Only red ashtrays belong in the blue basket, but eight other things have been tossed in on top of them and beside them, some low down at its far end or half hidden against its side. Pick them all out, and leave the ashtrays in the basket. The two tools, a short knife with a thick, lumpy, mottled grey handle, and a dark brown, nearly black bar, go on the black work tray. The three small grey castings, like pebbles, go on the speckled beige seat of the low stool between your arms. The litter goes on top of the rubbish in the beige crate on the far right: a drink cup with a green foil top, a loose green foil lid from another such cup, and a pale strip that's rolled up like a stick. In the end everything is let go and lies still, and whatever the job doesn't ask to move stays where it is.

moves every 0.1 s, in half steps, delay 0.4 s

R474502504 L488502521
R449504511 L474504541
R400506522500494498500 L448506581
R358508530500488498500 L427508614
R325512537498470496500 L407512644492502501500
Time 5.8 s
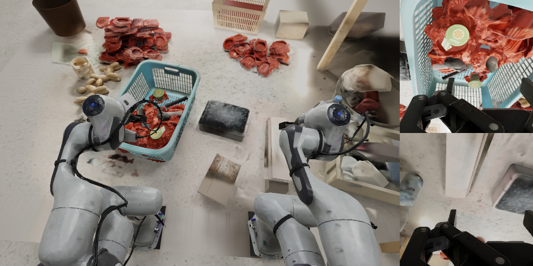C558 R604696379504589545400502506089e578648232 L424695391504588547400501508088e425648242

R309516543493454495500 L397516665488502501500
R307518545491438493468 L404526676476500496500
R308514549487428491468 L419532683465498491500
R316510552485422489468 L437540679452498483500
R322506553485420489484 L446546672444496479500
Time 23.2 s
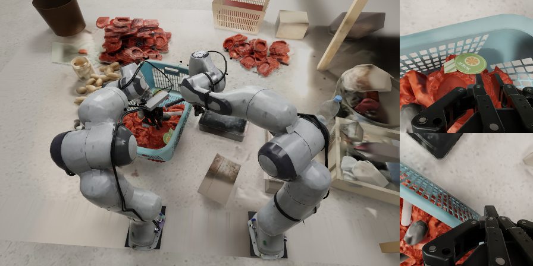C558 R496713412494600494535497406000e567628318 L446729403531589466449485415019e429623316

L512502479474410504500
L512502481472410503500
L512504483470410501500
L513504485468410499500
L513504485466410499500
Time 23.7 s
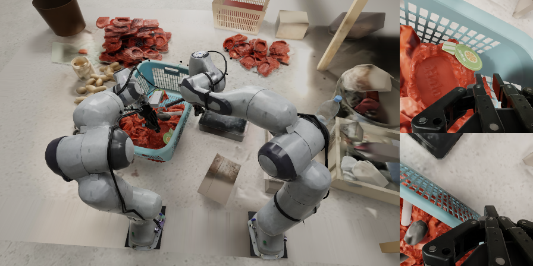C558 R496713412494600494535497406000e567628318 L445731400538587469505465406019e427622312

L511506485466414497500
L511508485465416495500
L511522485477436490500
L510536483489454485500
L511526487497472486500
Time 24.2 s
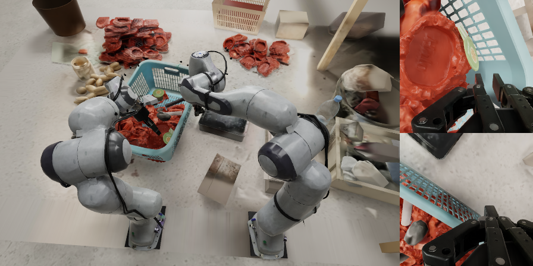C558 R496713412494600494535497406000e567628318 L445734397549583475554448433019e426622309

L509514491499482488500
L506500499501490492500
L507492505503492494500
L505490508503494494500
L505490508503494494500
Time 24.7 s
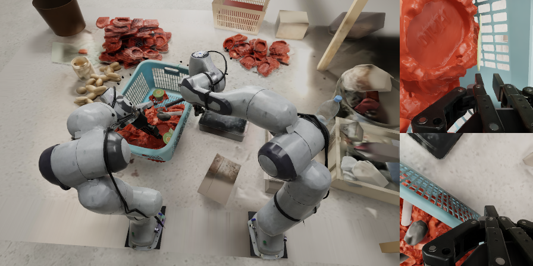C558 R496713412494600494535497406000e567628318 L446740394559579481569439461019e426622308

L505492506503496494500
L504494502
L504496500
L504498496
L504498496
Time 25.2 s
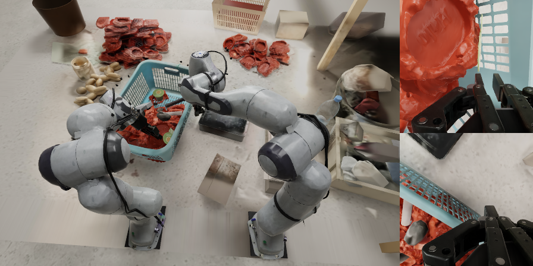C558 R496713412494600494535497406000e567628318 L446740395561578483569438463019e425622308

L504498496
L502498496
hold
hold
hold
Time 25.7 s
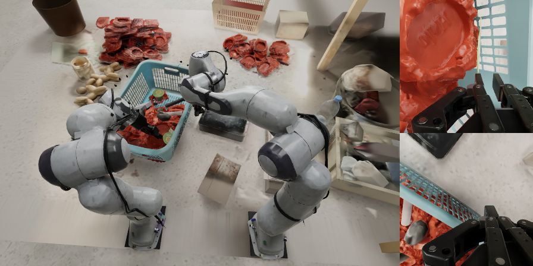C558 R496713412494600494535497406000e567628318 L446740395562577484568437463019e426622308

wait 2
L500506498502496502500
L497512494504494502500
L497518492506490503500
L497522492508490503500
L501522492506492503500
L504518496506494501500
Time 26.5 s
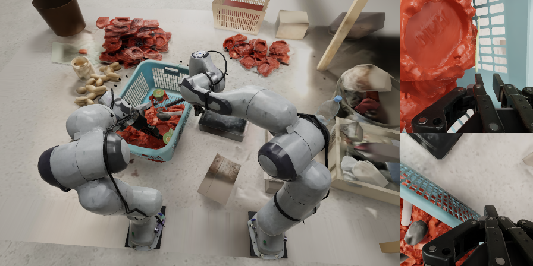C558 R496713412494600494535497406000e567628318 L447740394562577485568437463019e426622307

L506516499504496502500
L506514503
L508516503
L511518505
L513520505
